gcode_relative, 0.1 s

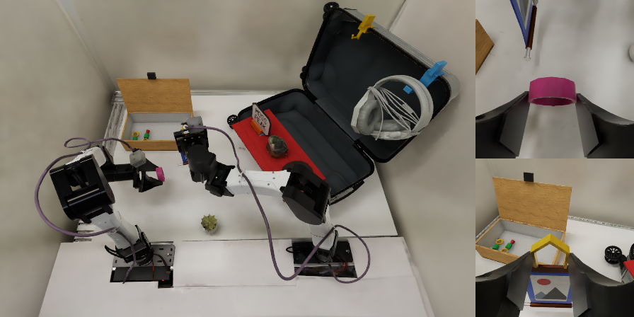R 343 144 264, 96 27 4, 28 -96 -2, 44. L 263 274 102, 27 -90 -33, -95 -31 7, 56. Camera -180 5 950, 52 -2 -86, -2 -100 2

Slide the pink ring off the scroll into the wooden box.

T1 G91 G1 X-0.2 Y0.7 Z0.0 A0.0 B0.0 C0.0 S0.0
T2 G91 G1 X0.0 Y0.0 Z0.0 A0.0 B0.0 C0.0 S15.3
